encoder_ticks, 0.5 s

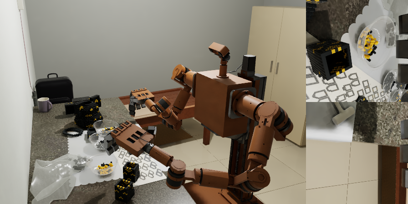R joints 124 -98 -115 -100 -107 111 35, 375 -473 109, 9 0 -100, 79 61 8, 79, tips -133 -43 139, -181 -132 130, -160 -163 127, -135 -189 115. L joints -134 -62 -52 75 -147 -35 -99, 602 122 185, -24 -30 -93, 94 -30 -14, 78, tips -133 52 135, -170 140 128, -145 168 127, -119 192 115. Torso joints 433. Base. Head -9 43. Camera 1017 1283 868, -38 -86 -34, -91 40 0
3460,938,743,914,831,3306,2450,79,-133,-43,139,-181,-132,130,-160,-163,127,-135,-189,115,520,1345,1460,2898,380,1655,927,78,-133,52,135,-170,140,128,-145,168,127,-119,192,115,433,0,0,2048,1951,2536

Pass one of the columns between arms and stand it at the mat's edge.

3460,938,743,914,831,3306,2450,79,-133,-44,139,-182,-132,130,-159,-162,127,-135,-189,115,530,1314,1404,2790,398,1544,939,77,-133,51,135,-171,140,127,-145,167,127,-119,192,115,433,0,0,2048,1951,2537
